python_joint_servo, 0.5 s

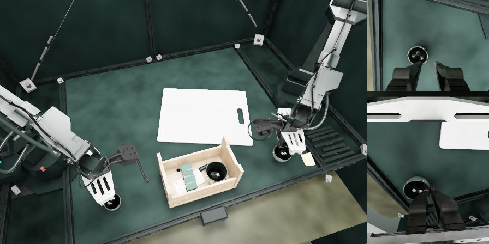R joints 43 -9 38 3 63 61, -194 -281 57, 1 -1 -100, 95 -30 2, 3. L joints -44 -15 43 0 61 -58, -176 285 78, 0 -1 -100, 97 22 0, 26. Camera -461 150 705, 56 -19 -81, -31 -95 1
right.servo_j([0.756, -0.165, 0.672, 0.052, 1.103, 1.071])
right.gripper.move(0.003)
left.servo_j([-0.760, -0.258, 0.747, -0.006, 1.073, -1.006])
left.gripper.move(0.026)

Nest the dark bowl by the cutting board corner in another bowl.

right.servo_j([0.749, -0.205, 0.622, 0.048, 1.174, 1.076])
right.gripper.move(0.000)
left.gripper.move(0.027)
